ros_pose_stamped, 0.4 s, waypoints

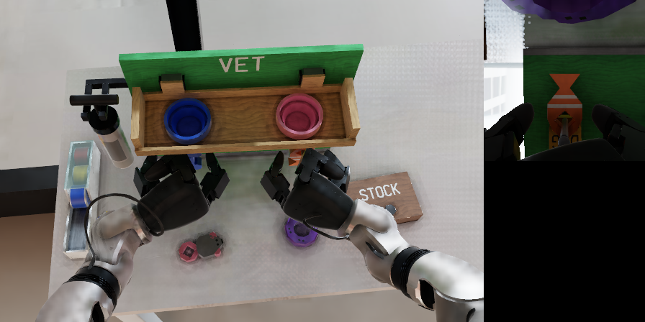R 382 -69 80, 95 -6 -29, 6 100 0, 61, tips -15 47 130, -17 118 128, -47 42 59. L 389 111 98, 96 -4 -28, -4 -100 0, 71, tips 13 43 126, 13 124 134, 45 42 55. Camera 51 56 776, 43 -4 -90, -10 -100 0
right_pose: {position: {x: 0.3823, y: -0.0693, z: 0.0804}, orientation: {x: 0.027, y: 0.803, z: -0.018, w: 0.594}}
right_gripper: {position: 0.0606}
right_thumb: {thumb_x: -0.0147, thumb_y: 0.0465, thumb_z: 0.1300}
right_index: {index_x: -0.0170, index_y: 0.1177, index_z: 0.1276}
right_middle: {middle_x: -0.0475, middle_y: 0.0421, middle_z: 0.0592}
left_pose: {position: {x: 0.3890, y: 0.1106, z: 0.0983}, orientation: {x: 0.801, y: -0.016, z: 0.599, w: 0.010}}
left_gripper: {position: 0.0708}
left_thumb: {thumb_x: 0.0132, thumb_y: 0.0426, thumb_z: 0.1258}
left_index: {index_x: 0.0130, index_y: 0.1245, index_z: 0.1340}
left_middle: {middle_x: 0.0451, middle_y: 0.0418, middle_z: 0.0555}

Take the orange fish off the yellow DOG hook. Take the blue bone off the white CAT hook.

right_pose: {position: {x: 0.3893, y: -0.0697, z: 0.0785}, orientation: {x: 0.027, y: 0.806, z: -0.018, w: 0.592}}
right_gripper: {position: 0.0192}
right_thumb: {thumb_x: -0.0124, thumb_y: 0.0606, thumb_z: 0.1289}
right_index: {index_x: -0.0140, index_y: 0.1063, index_z: 0.1268}
right_middle: {middle_x: -0.0475, middle_y: 0.0421, middle_z: 0.0591}
left_pose: {position: {x: 0.3957, y: 0.1112, z: 0.0962}, orientation: {x: 0.803, y: -0.019, z: 0.595, w: 0.006}}
left_gripper: {position: 0.0357}
left_thumb: {thumb_x: 0.0106, thumb_y: 0.0520, thumb_z: 0.1261}
left_index: {index_x: 0.0113, index_y: 0.1163, index_z: 0.1338}
